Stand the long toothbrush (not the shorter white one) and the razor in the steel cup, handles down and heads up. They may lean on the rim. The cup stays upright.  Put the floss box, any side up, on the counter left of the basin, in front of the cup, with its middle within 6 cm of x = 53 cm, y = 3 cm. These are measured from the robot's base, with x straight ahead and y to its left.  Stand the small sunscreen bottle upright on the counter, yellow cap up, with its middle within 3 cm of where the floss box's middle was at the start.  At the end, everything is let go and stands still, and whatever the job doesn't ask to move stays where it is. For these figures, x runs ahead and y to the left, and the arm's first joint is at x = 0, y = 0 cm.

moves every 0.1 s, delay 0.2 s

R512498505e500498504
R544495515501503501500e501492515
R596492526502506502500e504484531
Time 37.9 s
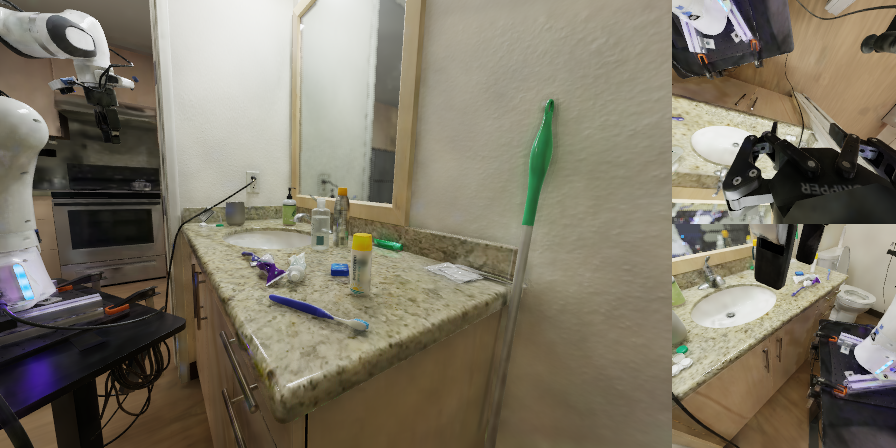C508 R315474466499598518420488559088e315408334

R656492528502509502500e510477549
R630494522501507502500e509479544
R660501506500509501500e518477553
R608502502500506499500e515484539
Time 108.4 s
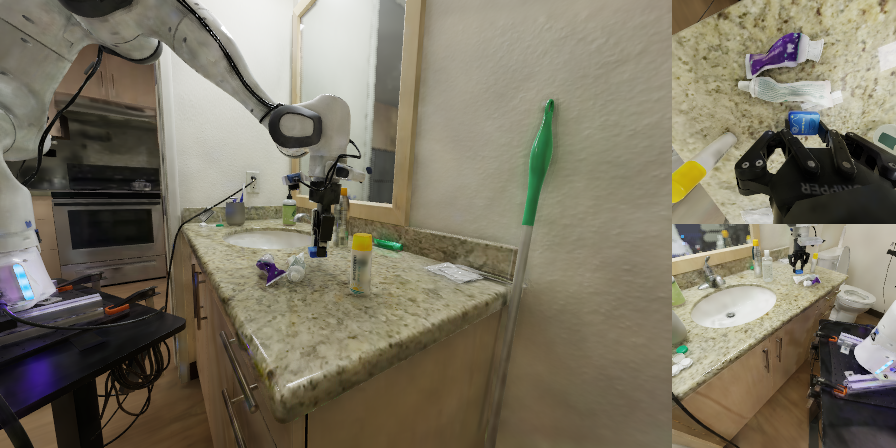C508 R489535401493600498475500597051e386418386

R454451527500490500490
R462466517500493500490
R471480508500496500490
R480492500
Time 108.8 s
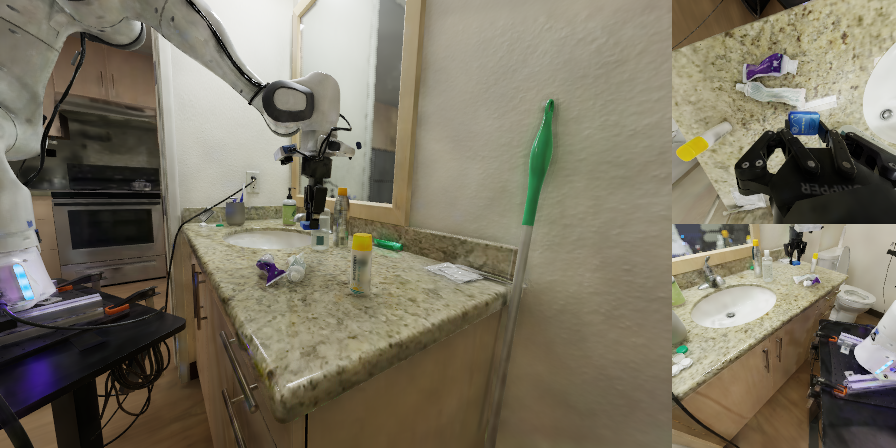C508 R482523409493600498468500595051e379413387

R485499497
R488500497
R489499498
R491497499
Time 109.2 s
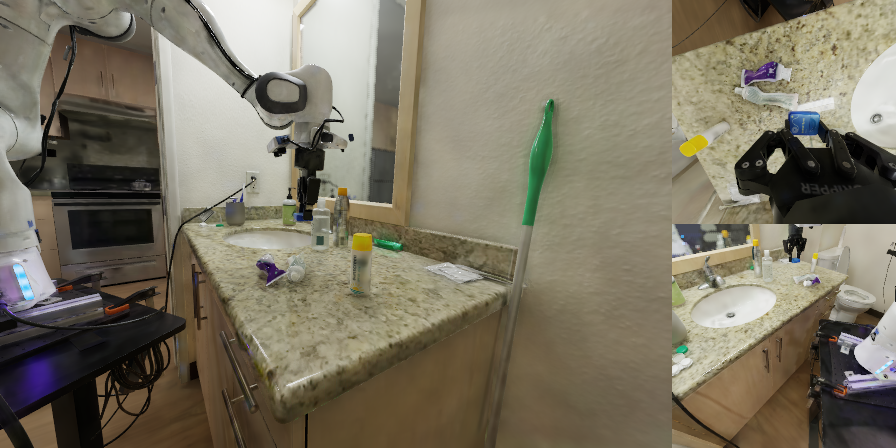C508 R479522410493600497467500594051e375410386

R494497500
R497497501
hold
R502501501
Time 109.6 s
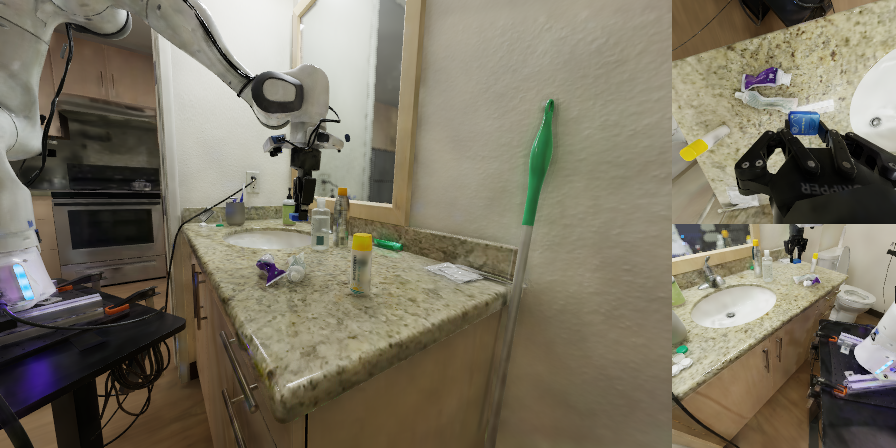C508 R476521409492600497466500594051e374409385

R503502500
R503502500
R503502500
R503501501
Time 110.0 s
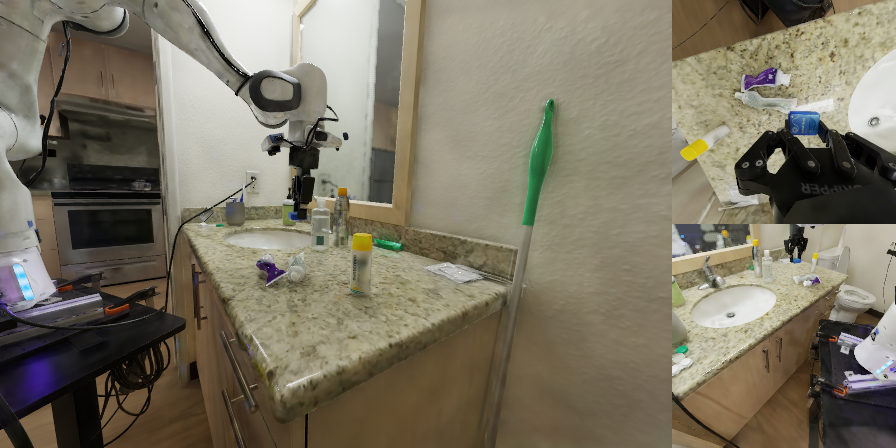C508 R476521409493600498466500594051e373409385

R502501501
R502501501
R502501501
R502501500
R496504515500498500490e501502505
R479510556500491500490e496501515
R447519610500482500490e488500528
R451517598499484500490e488500525
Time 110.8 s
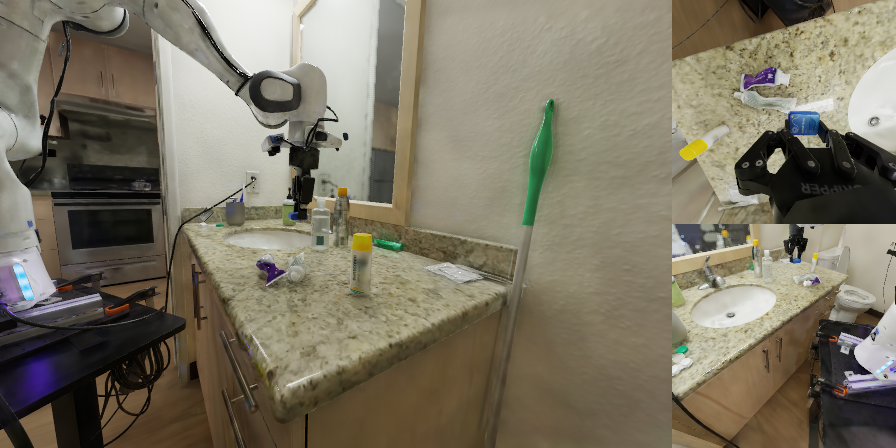C508 R476521413493600498464500593051e372409387

R417522627499479500490e479499533
R439515583499485500490e484498522
R401521605499478500490e474497528
R427515570499484500490e480497518
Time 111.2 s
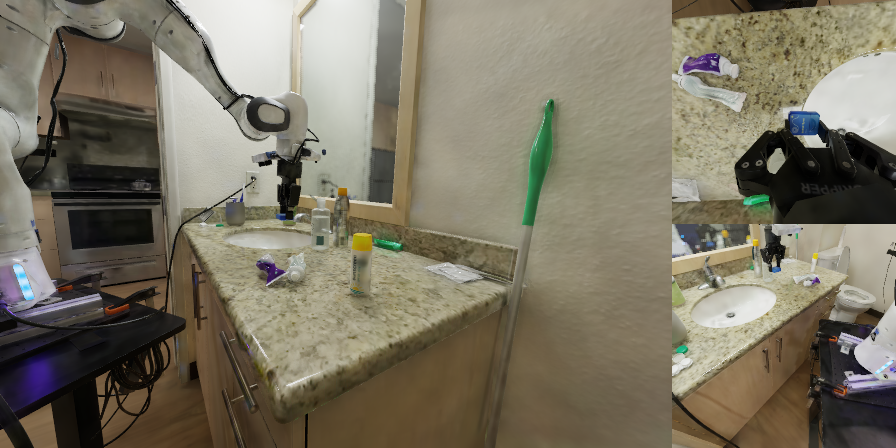C508 R455527450493600497446499584051e369409395

R384520591499477499490e469496524
R414513560499483499490e476496515
R377517570500478499490e466495518
R355518564500475499490e460495517
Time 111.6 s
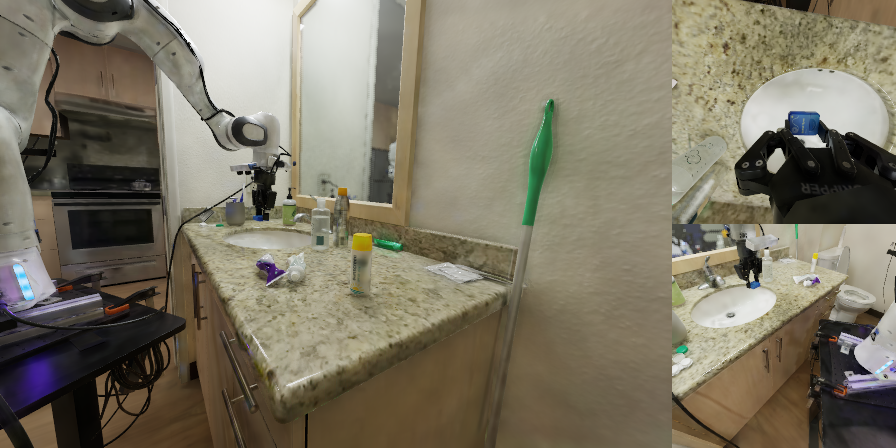C508 R426533479494600495429500571051e362409403

R388513542500481499490e468495511
R391510529500482499490e468494507
R427505512500487499490e477494501
R460500501500492499490e485495497
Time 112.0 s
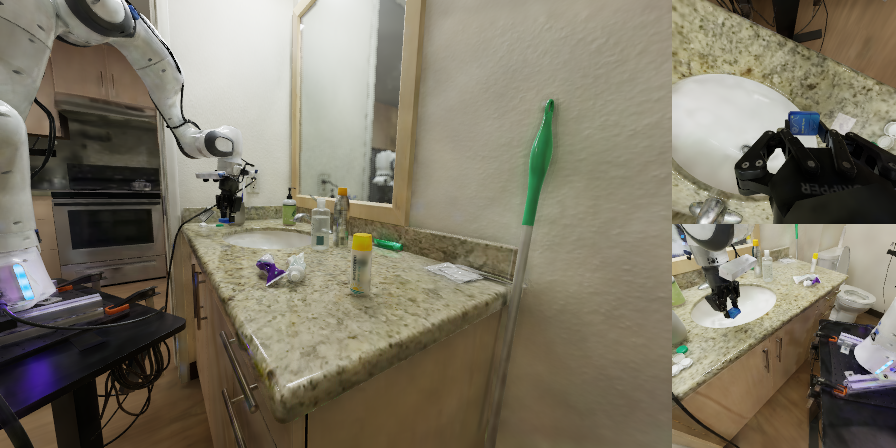C508 R386539498495600494415499553051e353409409

R485497495500496499490
R500496492
R505496492
R504496492
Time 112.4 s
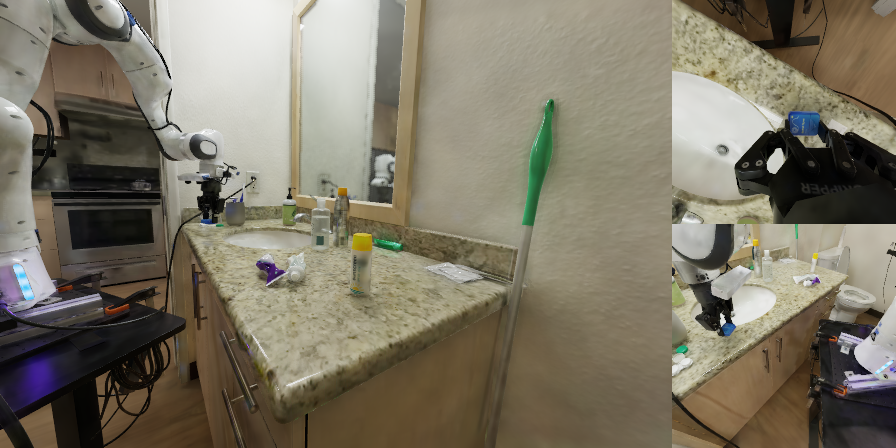C508 R375540500496600494412499547051e350408410

R504496492
R503496493
R501497496
R500498498
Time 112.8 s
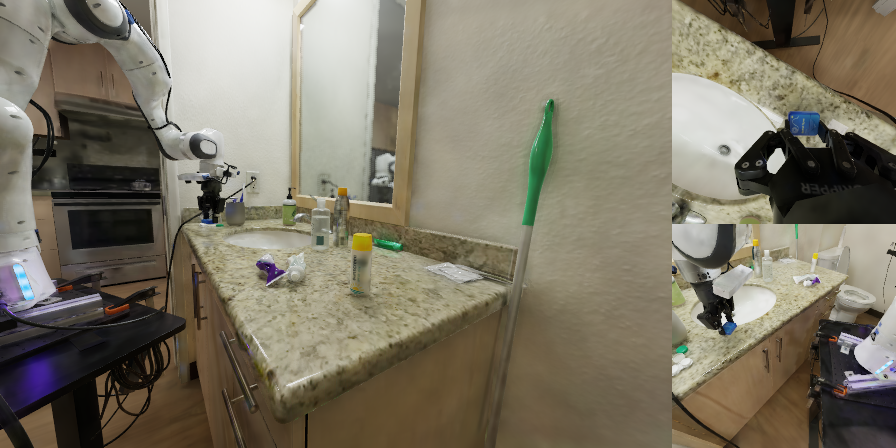C508 R376540499496600494412500548051e349408409

hold
hold
R499501501
R499501502
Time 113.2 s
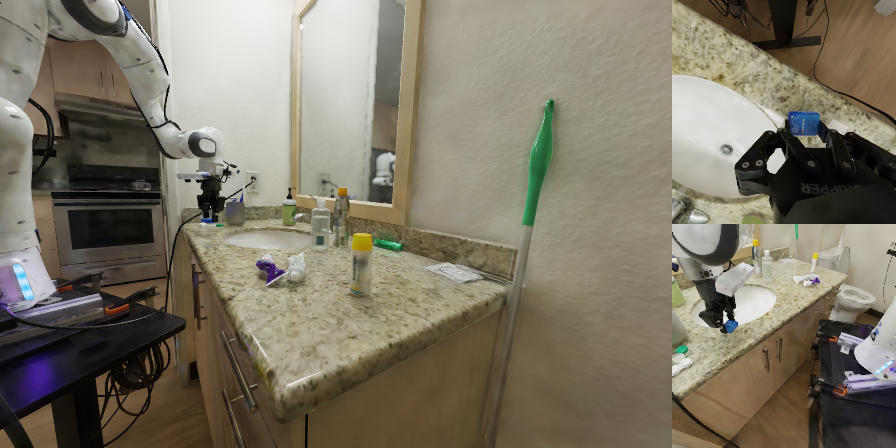C508 R376539498497600494412500547051e349407408

R499501502
hold
hold
hold
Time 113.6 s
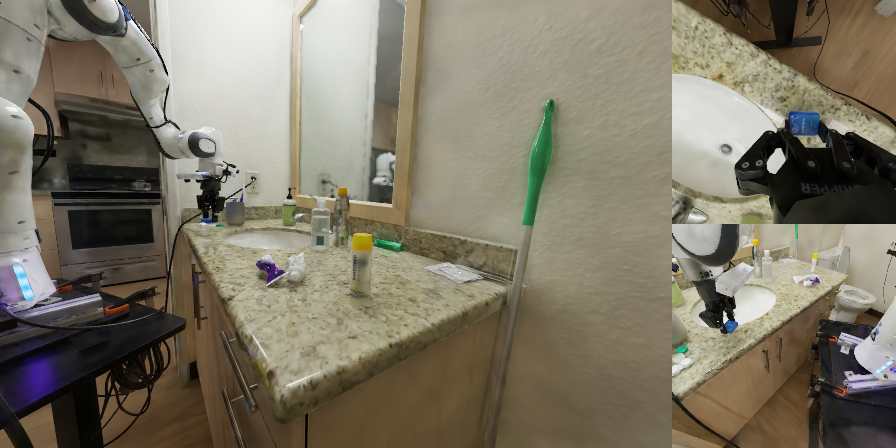C508 R376539498497600494411500546051e349407408

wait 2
R500508501
R500516501
R500522501
R500527500
R500525500
R500521501
R500515501
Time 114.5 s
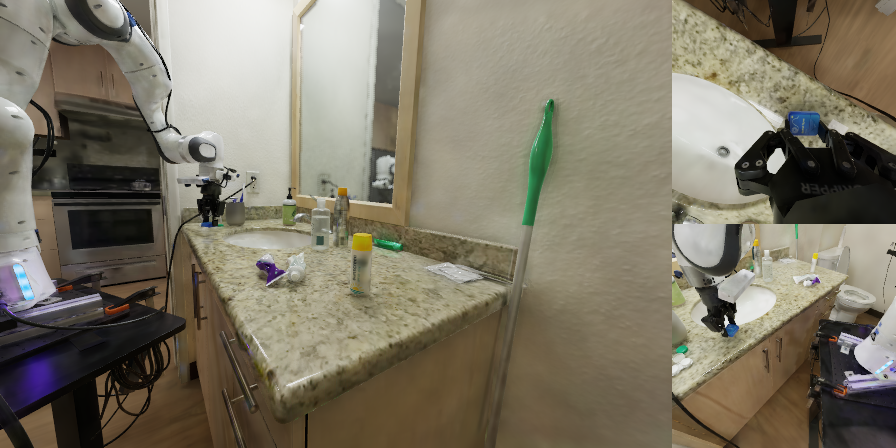C508 R376545498496600494412499547051e350409411

R500510501
R501506501
R501504501
R502503501500500499530
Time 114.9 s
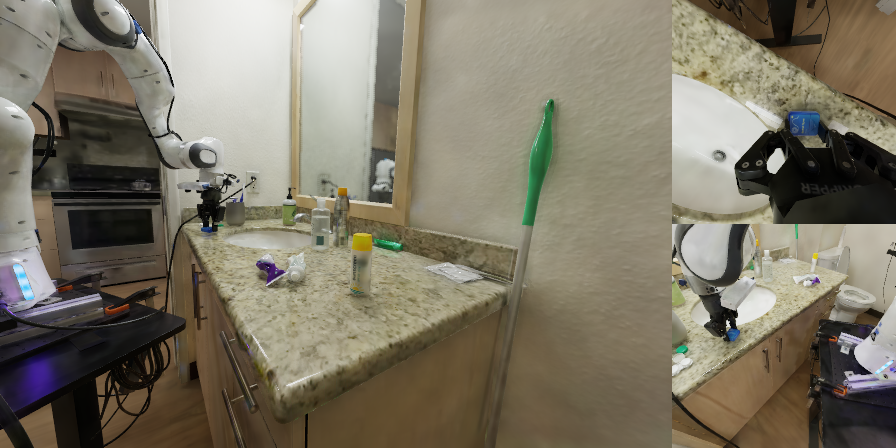C508 R376548498496600494412499547051e351410413

R502503500499500499530
R501503500499500499530
R501503500499501499522
R500501501500501500512
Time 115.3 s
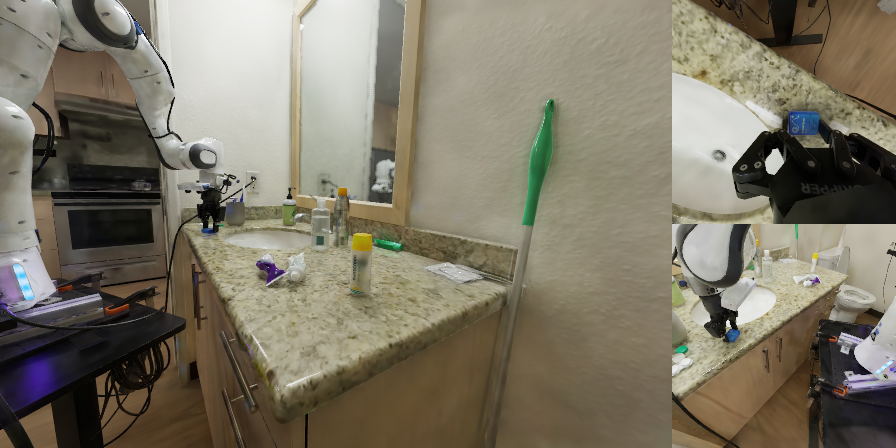C508 R376549498496600494411500546068e351411413

hold
hold
hold
hold
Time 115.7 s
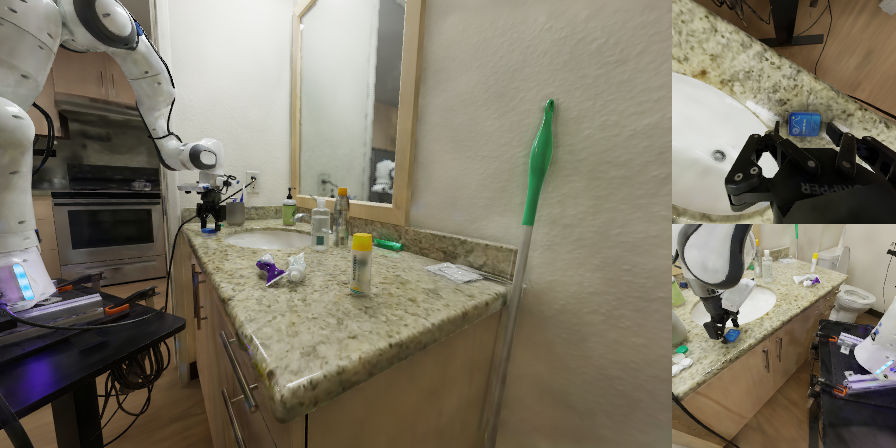C508 R376549498497600493411500546081e351411413

hold
hold
hold
hold
